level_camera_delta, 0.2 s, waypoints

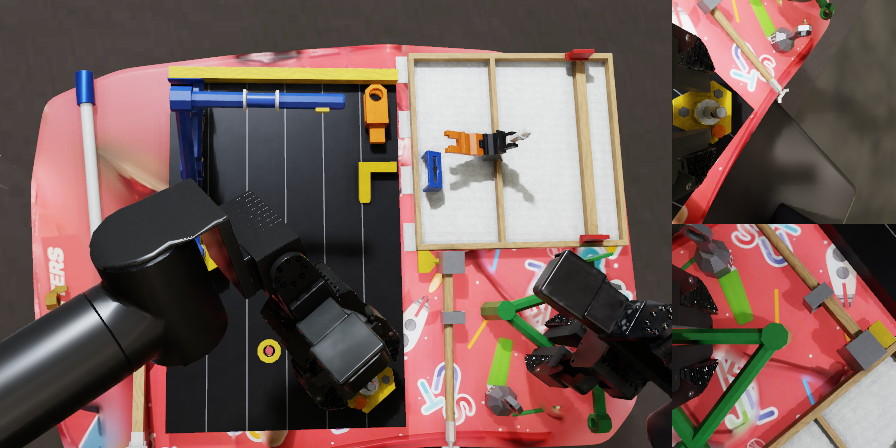R 312 833 -23, -18 98 0, 58 10 81, 14. L 92 791 -54, 44 74 -50, -75 1 -66, 33. Camera 858, 8 99 14, 100 -8 0

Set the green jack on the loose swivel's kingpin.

R498483499499500504486 L497485500502500502501
